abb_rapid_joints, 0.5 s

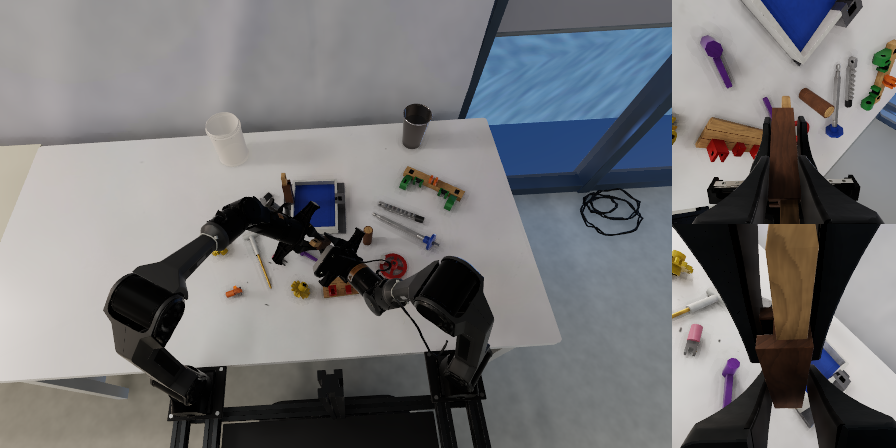R joints 53 106 -30 19 -53 -38, 315 -14 107, 79 53 -31, 60 -61 52, 27. L joints -29 98 -68 -43 47 -42, 300 9 148, 9 -60 -80, 60 -61 52, 22. Camera -124 -39 979, 49 0 -87, -5 -100 -3
T_ROB_R: MoveAbsJ [52.7,105.6,-29.9,18.7,-53.2,-38.1], vmax, fine, tool0;
T_ROB_R: g_MoveTo 26.5;
T_ROB_L: MoveAbsJ [-29.0,97.8,-68.0,-42.6,47.1,-42.1], vmax, fine, tool0;
T_ROB_L: g_MoveTo 21.6;

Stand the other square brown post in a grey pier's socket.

T_ROB_R: MoveAbsJ [52.7,105.8,-29.8,18.4,-53.9,-37.5], vmax, fine, tool0;
T_ROB_R: g_MoveTo 0.0;
T_ROB_L: MoveAbsJ [-29.2,97.8,-68.0,-42.2,46.8,-42.5], vmax, fine, tool0;
T_ROB_L: g_MoveTo 36.7;
